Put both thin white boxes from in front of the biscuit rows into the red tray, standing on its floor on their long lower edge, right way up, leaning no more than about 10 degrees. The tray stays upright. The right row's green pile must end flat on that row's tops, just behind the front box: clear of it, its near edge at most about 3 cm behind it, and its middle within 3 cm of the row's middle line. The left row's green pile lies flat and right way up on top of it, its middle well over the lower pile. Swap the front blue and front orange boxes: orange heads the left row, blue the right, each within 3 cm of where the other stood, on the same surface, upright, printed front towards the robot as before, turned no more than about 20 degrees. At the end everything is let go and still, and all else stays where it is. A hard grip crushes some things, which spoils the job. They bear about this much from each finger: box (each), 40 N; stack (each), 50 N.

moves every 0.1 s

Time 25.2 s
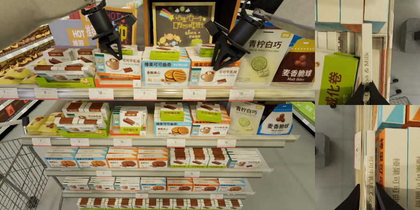C536 R546553372457590509498489599020e638532288 L466550382535594503502502400006e396527290 E500536

R500509499 L499507499
R500507500499500500493 L498509500499500498500
R500504501500500500493 L499509500500500498500
R500503500500500500490 L499508500500501498500
R500503500500500500493 L498509499499501498500
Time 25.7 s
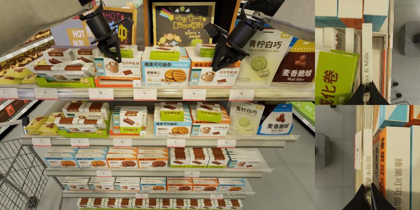C536 R546554372457590509498489599007e638533288 L465552382539592502502501400006e394530289 E500536

R500503500 L498509500499501497500
R500503500 L499507500
R501503500 L498508500500500498500
R500503500 L499508500500500498500
R500503500500500500507 L498507500
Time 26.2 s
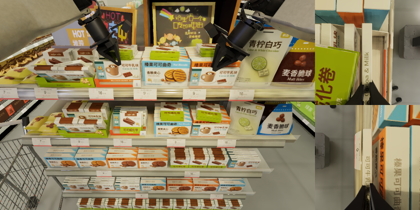C536 R546554372457590509498489599005e638533288 L465555382542591501503500400006e393532289 E500536

R500503500 L499506500
R500503500 L500504500
R500502500 L500503500
R500502500 L500503500
R500502500 L500503500
R500502500 L500503500
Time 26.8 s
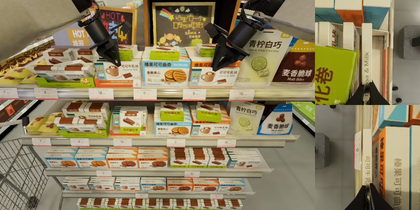C536 R546554372457590509498489599005e638533288 L464555382543590501502500400006e393532289 E500536

R500502500 L500502500
L500502500
R500502500
R500502500
L500501500500500499514
L500501500500500499511
L499502500500500500506
hold
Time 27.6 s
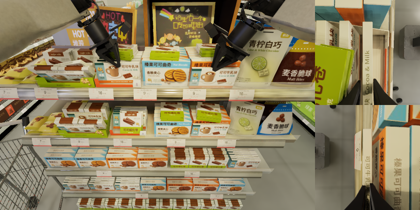C536 R546554372457590509498489599005e638533288 L464556382543590501502500400016e393533288 E500536

hold
hold
R500489499 L501489500
R500477499 L500477501
R493462494 L495465498505501499500
R485450490501500501500 L491456494510501498500
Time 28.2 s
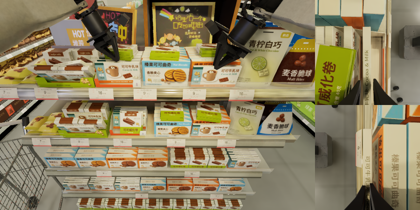C536 R547551372458590507500492600005e637531289 L464548382544590503501503400016e392530287 E500536

R473451490 L484470488512501498500
R466460490501498502500 L478488488513501498500
R465472493 L477499488512501498500
R463481497500500502500 L477504488511500498519
R462486500 L479503488511500498519
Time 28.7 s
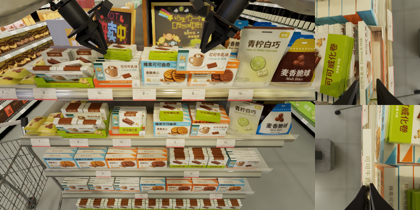C536 R534540368456590507500492600005e630526291 L458543377547586520498523403025e382534278 E500536

R460489501501500503500e477487511 L480501487511501498511
R473491500e485487505 L486500492507501499500
R475491499 L486501492507501499500
R469484501502500502500 L486501491510501499500
R462483502501500503500 L482501487511501498500
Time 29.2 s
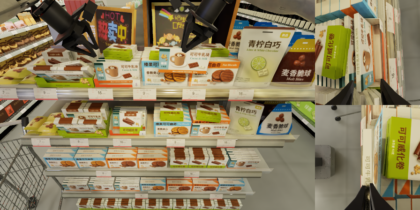C536 R517537369454588506499493600005e620521298 L449540371550579535497542409035e372537265 E500536

R472489498 L484501492507500499500
R472491499 L484502492507500499500
R469491501501500502500 L486500491510501499500
R462489503 L483500487511501498500
R472490498500499502500e481488504 L485501492506500498500
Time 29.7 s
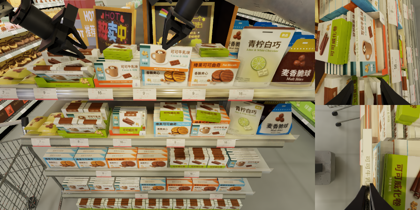C536 R502537369452587504499494600005e609520303 L442539367552571547498556417035e365541254 E500536

R471491497e480487504 L484502492507500499500
R468486501501500502500 L486501491510501499500
R461482503502500503500 L482500487512501498500
R472488498 L484502492507500499500
R472491497 L484502492506500499500
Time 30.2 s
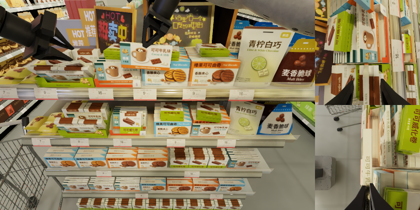C536 R489535370450587504498494600005e599518306 L435539363554563556498568426035e360546243 E500536

R468490500500500502500e476490503 L487499491510501499500
R462488502500501503500e470490504 L483500487512501498500
R473490498 L484502491506500499500
R471487496 L484502492506500499500
R468486499501500503500 L487500492510501499500
